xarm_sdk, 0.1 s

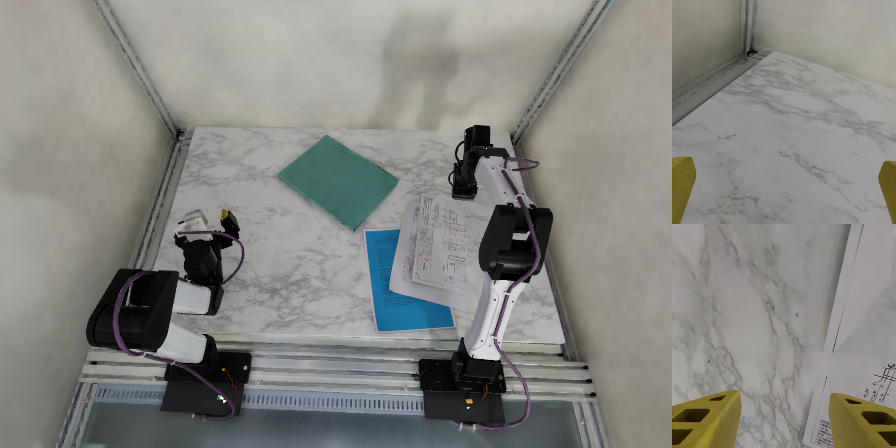R 510 -349 72, 36 -12 -93, -93 6 -36, 45. L 350 351 112, 94 30 -16, 33 -93 16, 93. Camera -87 -11 920, 47 2 -88, 4 -100 -1
right.set_servo_cartesian([510.2, -349.1, 72.3, -158.5, -5.2, -95.6])
right.set_gripper_position(415)
left.set_servo_cartesian([349.5, 351.2, 112.3, 134.8, -76.8, 63.8])
left.set_gripper_position(850)

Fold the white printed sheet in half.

right.set_servo_cartesian([506.1, -350.4, 58.8, -164.2, -0.9, -100.7])
right.set_gripper_position(364)
